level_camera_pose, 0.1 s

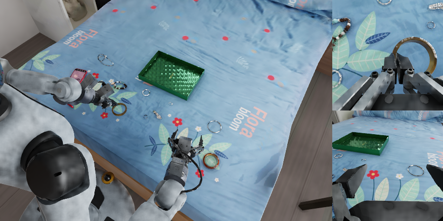R 96 862 453, 28 28 92, 96 -2 -29, 98. L -243 947 655, 47 82 33, 56 0 -83, 5. Camera 1011, 0 84 55, 100 0 0
R524716363528528592596498471098 L439737414547582533556500417005

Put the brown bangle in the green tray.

L441735416547582533556500417000
